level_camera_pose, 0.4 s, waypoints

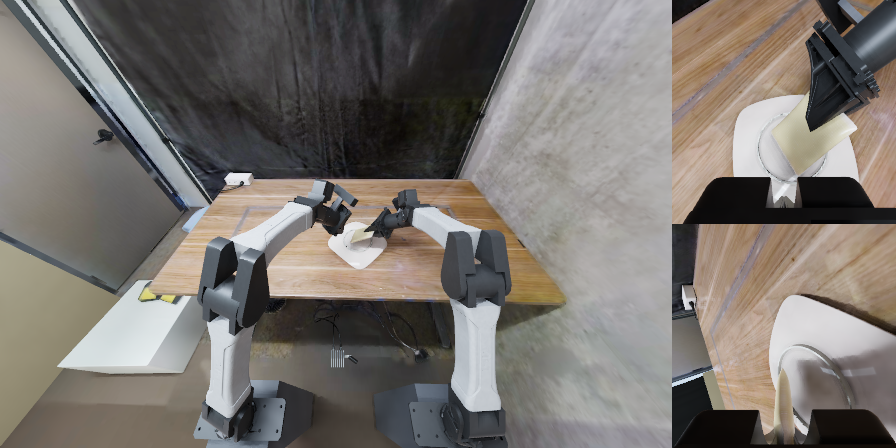R 105 563 485, -66 64 40, 54 77 -34, 8. L 8 530 463, 56 70 43, 59 3 -81, 0. Camera 650, -1 72 69, 100 2 0
R526641371434564540554577466008 L502632366556570543559503419000

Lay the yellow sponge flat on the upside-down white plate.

R524645374433562542554579470030 L502632366556571542559502419000
